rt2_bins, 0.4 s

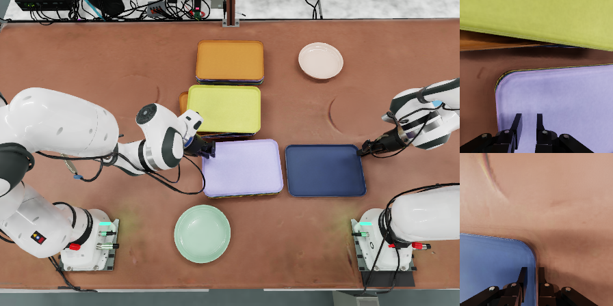R 288 -504 26, -1 44 -90, 0 -90 -44, 17. L 262 91 77, 2 -42 -91, 4 -91 42, 21. Camera -102 10 1043, 36 1 -93, 0 -100 -1

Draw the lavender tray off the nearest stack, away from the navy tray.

0 128 125 134 128 128 128 206 135 146 118 128 128 131 193
